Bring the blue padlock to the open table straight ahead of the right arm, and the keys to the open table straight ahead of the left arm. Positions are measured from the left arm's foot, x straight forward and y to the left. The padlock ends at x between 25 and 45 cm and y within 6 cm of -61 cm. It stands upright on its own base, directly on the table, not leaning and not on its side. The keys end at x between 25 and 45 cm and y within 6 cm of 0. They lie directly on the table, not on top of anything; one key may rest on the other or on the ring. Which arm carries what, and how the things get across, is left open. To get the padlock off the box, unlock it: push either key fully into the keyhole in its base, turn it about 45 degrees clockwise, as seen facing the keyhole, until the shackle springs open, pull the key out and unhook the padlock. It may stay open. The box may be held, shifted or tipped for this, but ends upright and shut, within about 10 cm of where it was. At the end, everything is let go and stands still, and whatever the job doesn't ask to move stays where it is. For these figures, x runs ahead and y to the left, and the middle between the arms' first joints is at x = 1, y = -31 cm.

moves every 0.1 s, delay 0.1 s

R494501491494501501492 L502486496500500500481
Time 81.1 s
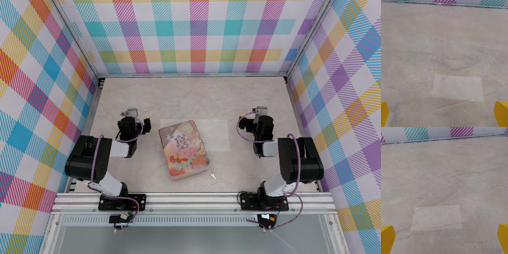C560 R573718392502543590600504496094 L427720392493546589600498509094

R488501483488503502492 L504471492500500500481
R485499479486503503495 L504462491501500500490
R483495476485505503491 L508454490502501500480
R485497474481508503491 L512457489500502500480
R489498479484508502495 L510469490499502500490
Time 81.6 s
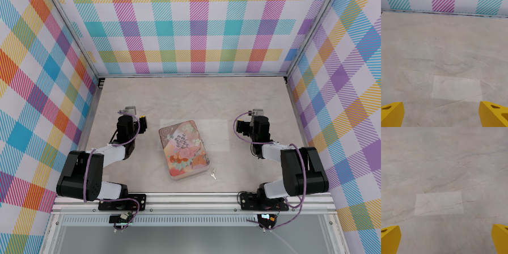C560 R567719385501556583600505496081 L428710389494545589600498508062

R489499475481509503492 L515474486499505500500
R488501470479510503492 L521480481499508500500
R483499464476510503487 L531482476500514500493
R482496462475510503491 L536482473502518500493
R492497470482510502495 L526491480501514500500
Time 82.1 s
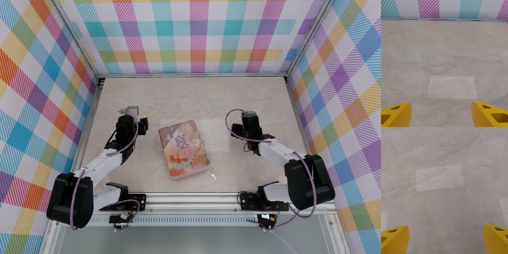C560 R558720376501575566599508490065 L435700382503544590600498498052

R494499468481510501492 L528500476499516501500
R491500464479510501492 L532504473498518501500
R492496474484508501495 L528502477499516501500
R489496472482508501491 L530497476500517501492
R488502466478509501491 L532497474500519501492
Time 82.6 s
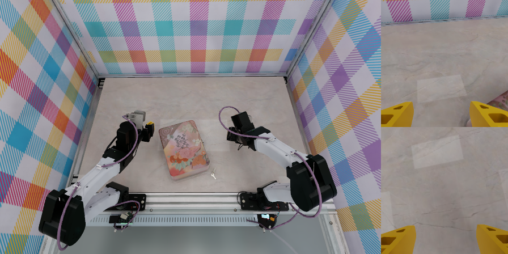C560 R551719366502587549598508481053 L445698374518543589598498481048

R489502471481507500495 L527500478500516501500
R486501467479507501491 L529499475500517501500
R486501463477508502492 L531500473500518501500
R488501469481506501495 L527500477500516501500
R486500466479506502491 L528498475501517501493
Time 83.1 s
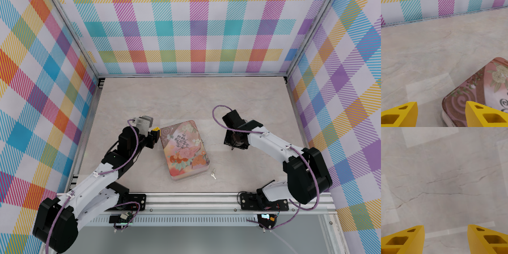C560 R545720358502595530596506474039 L455696366535542584593498462042

R485500462476507502492 L530498473501518501493
R488499468480506501500 L526499477500516501500
R485500467480506501491 L528498475501517500495
R484500464479506500491 L530498473501518501500
R487499470483505500495 L526497477501516500500
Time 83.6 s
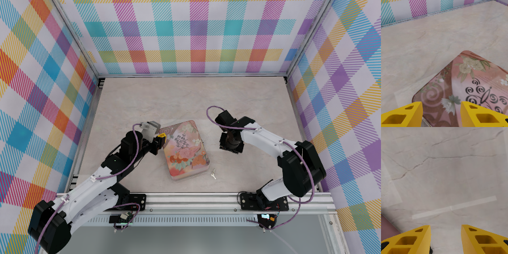C560 R538721349499599510595505468025 L465695358549542576584499447033

R485500472486504500500 L527495475502517500500
R484501473488504499500 L529494473502518500500
R487500478490503498500 L526494476502515500500
R484501481492503498500 L516494485502510499500
R483501483494504497500 L506493494502505499500
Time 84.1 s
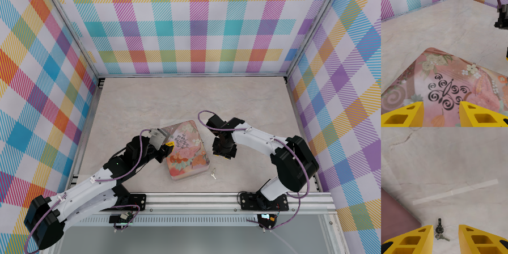C560 R530722342496600499594503467023 L474695350562542566573499432031

R480501485495503497500 L504493497502504499500
R479500488495503497500 L504493497502503499500
R481498493496504498500 L503493497502503498500
R481498495497504498500 L503493497502503498500
R481498494497503498500 L503493497502503498500
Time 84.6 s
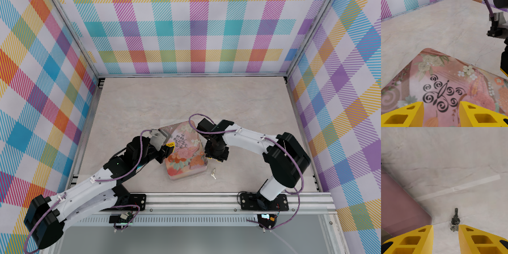C560 R522723339497600498594502466023 L475695349563542565572499431031

R482499494497502498500 L503493497502503498500
R487499494497502498500 L503493497502503499500
R490499494496502497500 L503493498502502499500
R491499495496502497500 L503493498502502499500
R490499495496502497500 L503492498502502498500
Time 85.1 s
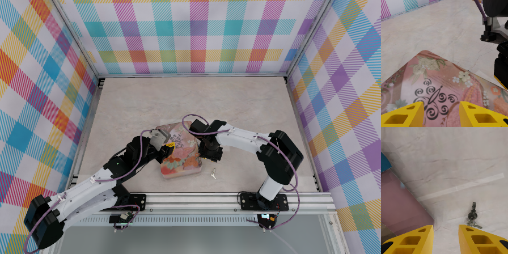C560 R515723339497600498594502465023 L475695349563542565572499430031

R493500493496501497500 L503493498502502498500
R495500492496501497500 L503493498502502499500
R495500492496501497500 L503493498502502499500
R493500493496501497500 L503493498502502499500
R495500493496501497500 L503492498502502498500
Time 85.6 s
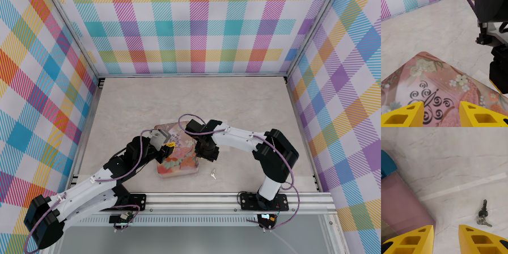C560 R511723340496600498594503465023 L475695349563542565572499430031

R499500493496501497500 L503493498502502499500
R502500493496501497500 L503493498502502499500
R502500493496501497500 L503493498502502498500
R502500493496501497500 L503493498502502499500
R502500493496501497500 L503493498502502499500
R502500493496501497500 L503493498502502499500
R502500493496501497500 L503493498502502499500
R502500493497501497500 L503493498502502499500
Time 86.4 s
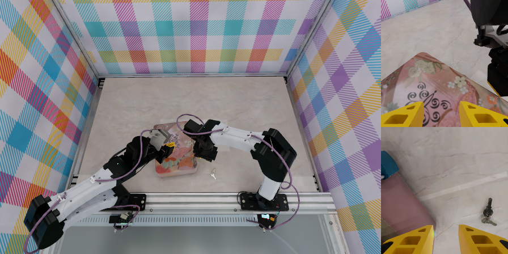C560 R510723339496600497593502464023 L475695349563542565572499430031

R502500494497500497500 L502493498502502498500
R503500495498500498500 L502493499
R503500496 L502495499
R503500497 L502497500
R503500497 L501497500
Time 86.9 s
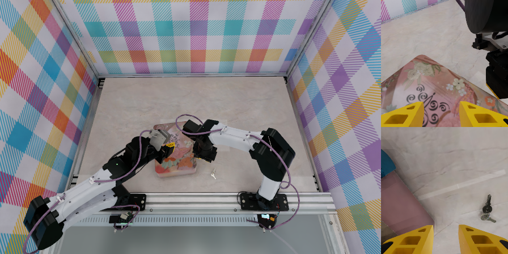C560 R510723339498600496593501464023 L475694349564541565571500430031

R503500497 L501497500
R503500497 L501497500
R503500497 L501497500
R503500497 L501497500
R502500498 L501497500
R502500499 L501497500
R502500499 L501497500
L501497500
L501497500
L501497500
L501498500
R511505496 L501498500
R519511492 L501498501
R528515489500499499500 L501498501
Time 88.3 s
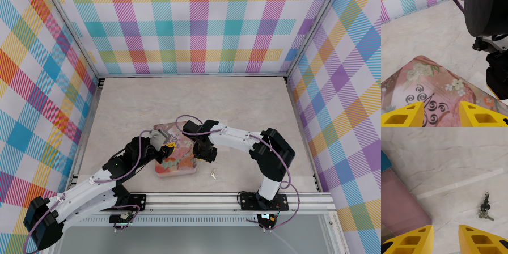C560 R511724337500600494593498464023 L475694348565541564571500429031

R526512492502499502500 L501498501
R512502500505498506500 L501498501
R508501505506498507500 L500498501
R506503505506498507500 L500498501
R508505504505498506500 L500498501
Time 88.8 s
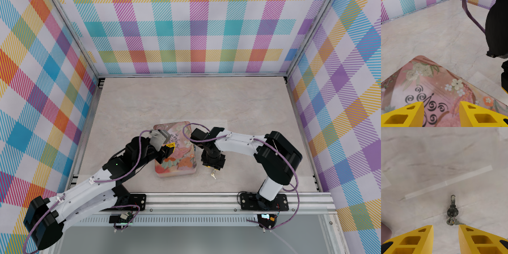C560 R521729331504599490593493464023 L476694348565541564570499429031

R506505505505498506500 L500498501
R502504507505498506500 L500498501
R500504507505498506500 L500498501
R499502508505499506500 L500498501
R498503508505499506500 L500498501
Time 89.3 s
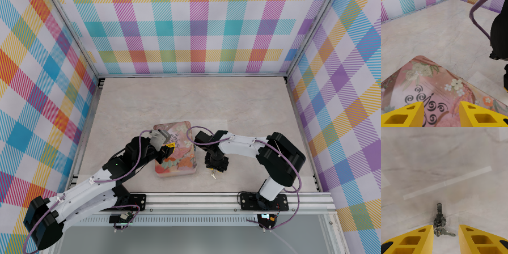C560 R524733329504599490593493465023 L476694348565541564570499429031

R497504508505499505500 L500498501
R497505508505499505500 L500498501
R497503508504499505500 L500498501
R497502507504499504500 L500498501
R498501507503499504500 L500498501
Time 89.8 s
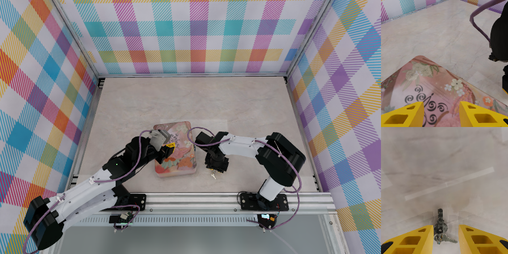C560 R524735330502600492593495465023 L476694348565541564570499429031

R499501506503499504500 L500498501
R499501506503499503500 L500498501
R499501506503499503500
R499501505503499503500
R499501505503499503500
R499501505503499503500
R499501505503499503500
R499501506503499503500
R499500505503499503500
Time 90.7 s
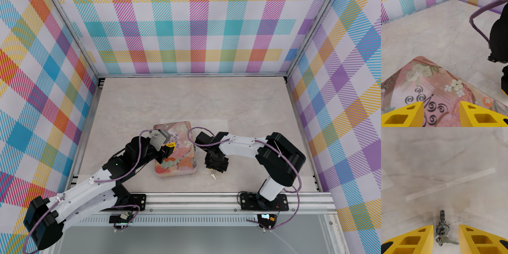C560 R524735330501600492593496465023 L476694348565540564570499429031

R499498505503499503500
R499498504502499502500
R499497504502499502500
R498497504502499502500
R498497504502499502500
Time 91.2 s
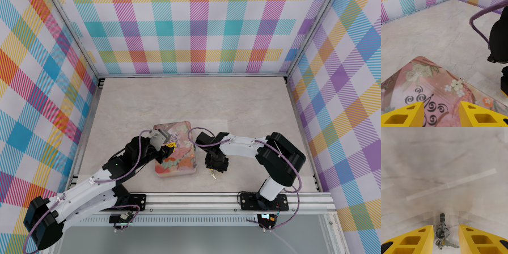C560 R524736330501600493594497465023 L476694348565540564570499429031

R498497504
R498497504
R498496504
R498497503
R498497503
R498497503
R499497503
R499497503
R499497503
R499497502
R499498502
R499500503
R499501503
R499503503
R500505502
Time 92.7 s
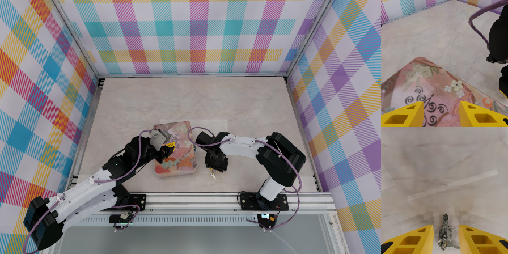C560 R523736331500600494594498466023 L476694348565540564570499429031

R500506502
R501508501
R501509501
R501511501
R501511501
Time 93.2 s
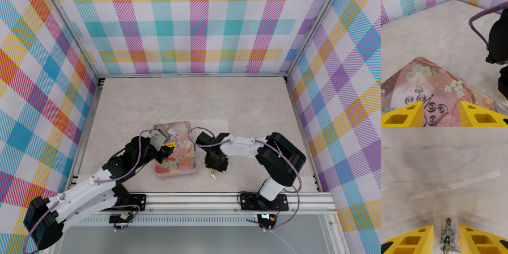C560 R523737332498600495594500466023 L476694348565540564570499429031

R502513500
R503514499
R503514499
R500500500500500500500
R500500500
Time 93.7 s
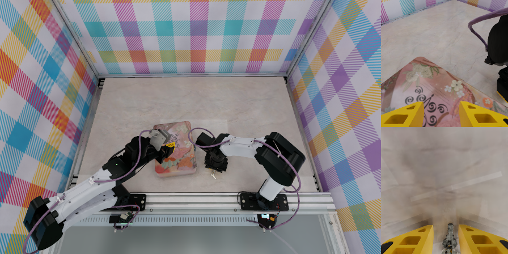C560 R523738332497600495594501466023 L476694348565540564570499429031

R500499500
hold
R499498501
R500497501
R500496501
R500495501
R500495500
R501493501
R502492502
R503492502
R503492502
R503494501
R502496500
R502497500
R502497499
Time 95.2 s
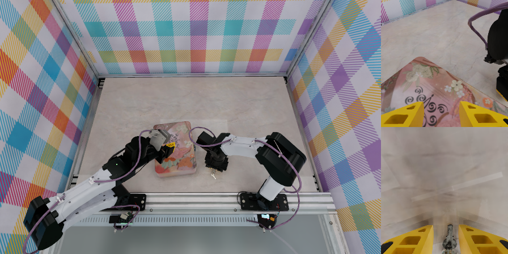C560 R523737333497600496594502466023 L476694348565540564570499429031

R502496499
R502497499
R502497499
R502497499
R502497499
R502497499
R502497499
R502497500
R501497500
R500497501
R499497501
R499497501
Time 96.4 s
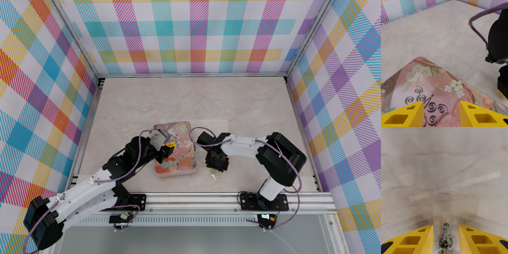C560 R524737332498600495594500466023 L476694348565540564570499429031

R498497501
R498497502
R498498501
R498498501
R498498502
R498498501
R498498501
R498498501
R498498502
R498498502
R498498501
R498499501
R498501501
R498503501501500501495
R498506501501500501495
R498506501501500501490
R498506501501500501491
R498506501501500501493
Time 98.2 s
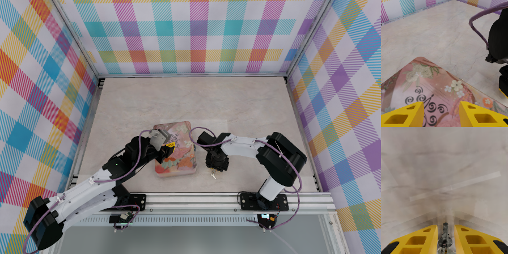C560 R524737332498600495594500466013 L476694348565540564570499429031

R498506501501500501495
R499505501501500501495
R499504501
R500504500
R501504500
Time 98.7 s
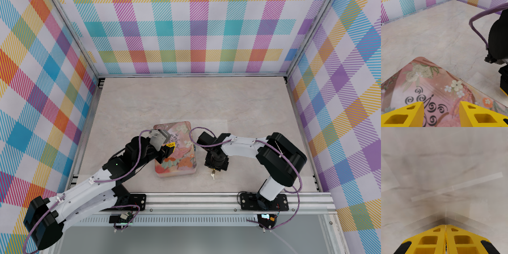C560 R523738332497600496594502466000 L476694348565540564570499429031

R501504499
R501504499
R501504499
R501504499
R501504499
R502504499
R502504499
R502504499
R502504499
R502499499
R502495499
R501494499499500499509
R500494500500500499509
R501495500500500499517
R501495500500500499511
R501498500500500499506
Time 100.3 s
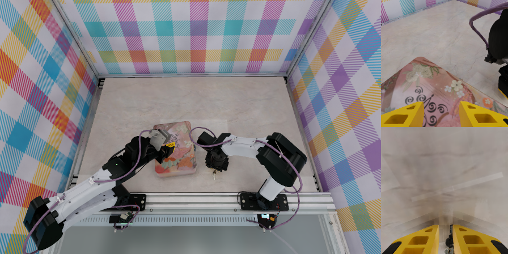C560 R523737332496600496594502466015 L476694348565540564570499429031

R501500500
R501503500
R501505500
R501505500
R501505500
R501505500
R502505500
R502505499
R502505499
R502505499
R503505499
R502500499
R502495499
R502492500
R501490501
R503490500499500498500
R505490499499500496500
R507491498499500496500
R508492498499500497500
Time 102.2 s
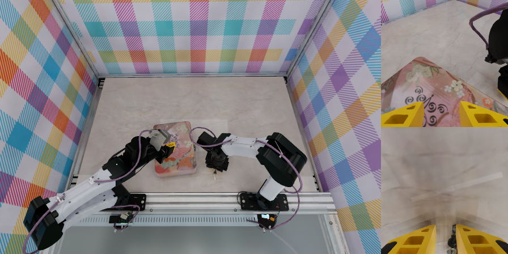C560 R524737332497600496594502466018 L476694348565540564570499429031

R507495499
R506497499
R506500499
R506502499
R505503500
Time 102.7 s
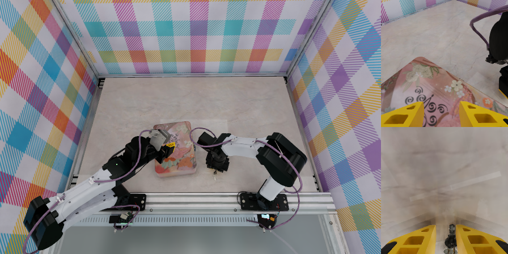C560 R524738332498600495594500466018 L476694348565540564570499429031

R503503501
R503503501
R503503501
R503503501
R504503501
R504503501
R504503501
R504503501
R504503501
R504503501500500498495
R504503501500500498495
R503503501500500498494
R503503501
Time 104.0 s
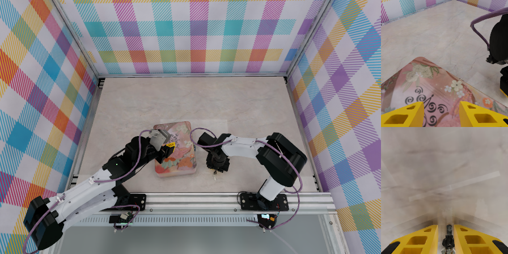C560 R525738331498600495594500466013 L476694348565540564570499429031

R503503501
R503503501
R503503501
R503503501
R503503501500500499495
R503503501500500499495
R503503501500500498495
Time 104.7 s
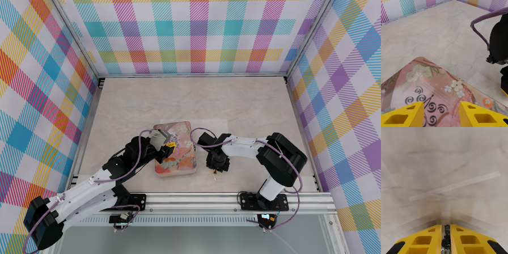C560 R525738331498600495594500466006 L476694348565540564570499429031

R503502500
R503502500
R502502501
R502502501500500499505
R502502501
R502502501
R502502501
R502502501
R502502501
R502502501
R502502501
R502502500
R502489500
R503477500
R503466504500501499500
R503456509500502499500
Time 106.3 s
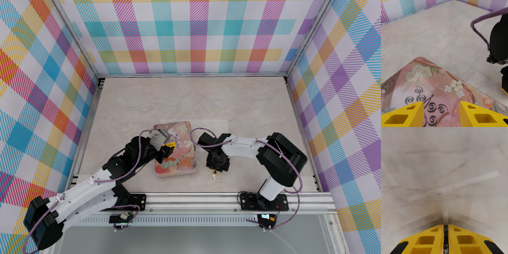C560 R525737331499600494594499466004 L476694348565540564570499429031

R504452521500506501500 L514501503
R509454527499509500500 L529502506
R514461530497512500500 L540501508
R514465530496512500500 L541497511
R511474521495509499500 L529489511503496496500
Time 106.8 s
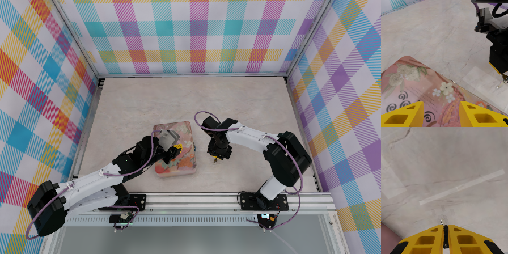C560 R526724344496600497589503454004 L484698348565546560567501426031

R510478520494509499500 L530482512505496494500
R510478522493509499500 L533484512504496494500
R508479519494508500500 L529491510503497496500
R508477523494510501500 L530494509502497496500
R509476523494510501500 L532493510502497496500
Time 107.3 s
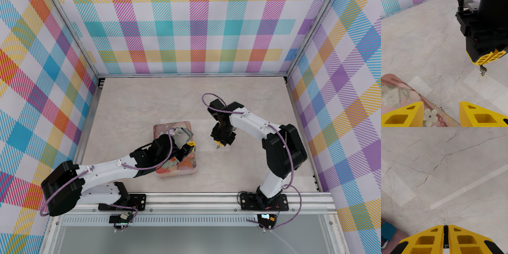C560 R530718357495600497581502442004 L496697351565544562568501427031

R507478519494509501500 L530493508502497496500
R508477520494510501500 L533493509502497496500
R507477517493510501500 L536495509501497497500
R505477514493509502500 L540496510501498497500
R505478508494508501500 L539498510501498497500
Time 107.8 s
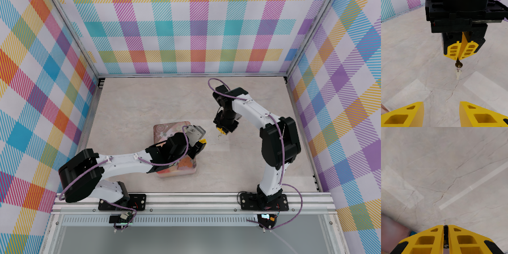C560 R533712369493600496574503433004 L510697354565543562569501427031

R503480497493506501500 L531501510501498497500
R500481492494504501500 L526502511501497498500
R500485491494503501500 L519504511500498498500
R501489491495503500500 L516504511
R500490492495503500500 L511503507
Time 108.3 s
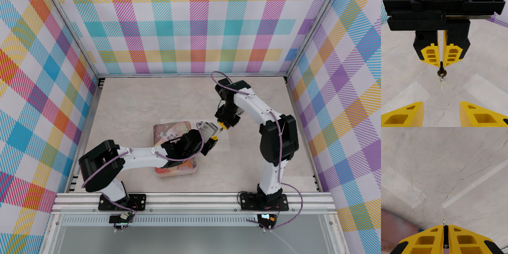C560 R534708372492600495572502430004 L521698358565542563569501428031

R500491494496503500500 L509504507
R500491494496503501500 L509504508
R499491495496503501500 L509504509
R499491495496503501500 L508504507
R500491495496503501500 L507504505
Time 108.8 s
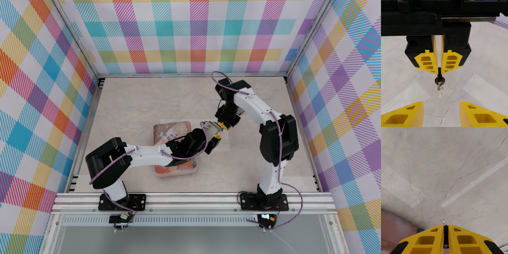C560 R534708371492600494571501430004 L524700360566541563569501428031

R500492495497503501500 L507504506
R500492495497503501500 L508505508
R499492494497503501500 L508505508
R499492494497502501500 L506504507
R499492494497502501500 L503503505
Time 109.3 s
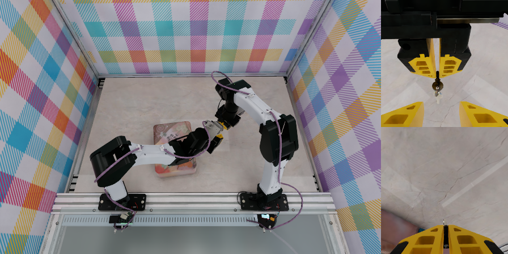C560 R534708371492600494571501430004 L526701361566541563569501428031

R500492494497502501500 L502502504
R499492494497502501500 L502503504
R499492494497502501500 L502503504
R499492494497502501500 L502503504
R499492494497502501500 L502503504
R499492494497502501500 L501503504
R500492495497502500500 L501503503
R500493497 L501502501
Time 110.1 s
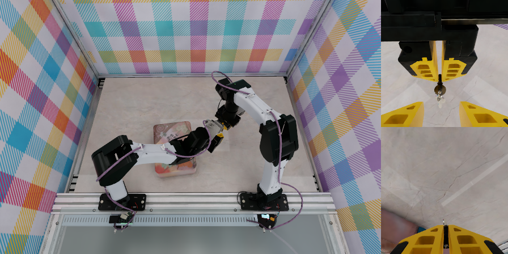C560 R534707371492599492571500429004 L527701363565541564570501428031

R500496498
R500498498
hold
hold
hold
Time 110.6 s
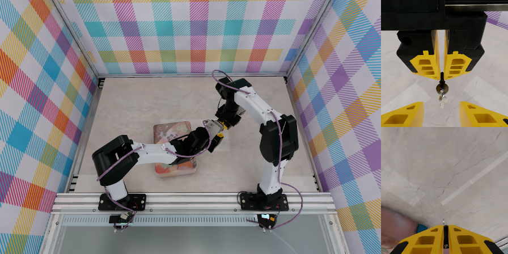C560 R534706370492599492570500429004 L527701363565541564570501428031

hold
hold
hold
hold
hold
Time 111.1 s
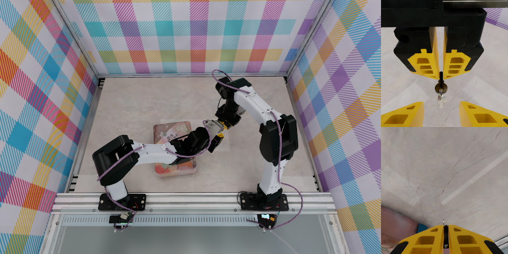C560 R534706370492599491570499428004 L527701363566541563569500428031

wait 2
L503501503500499500495
L506502506500499500495
L507503508500499500495
L506504509
L504503506
L504502505
